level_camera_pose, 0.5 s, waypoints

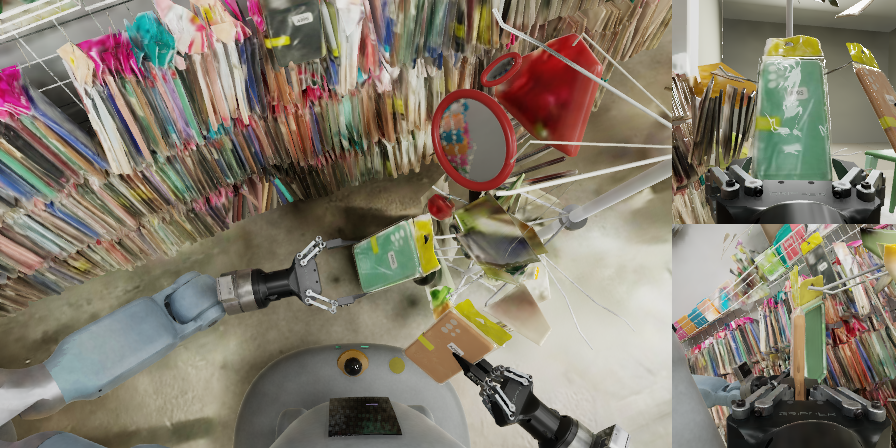R 192 845 -20, -76 0 65, 57 47 67, 10. L 48 907 125, 98 -7 19, 19 1 -98, 89. Camera 1536, 0 98 22, 100 0 0
R548711245424500565557547567010 L512727281598493519519501402089

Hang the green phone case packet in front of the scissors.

R555717255427501569564535568000 L521734284597487519519500402062
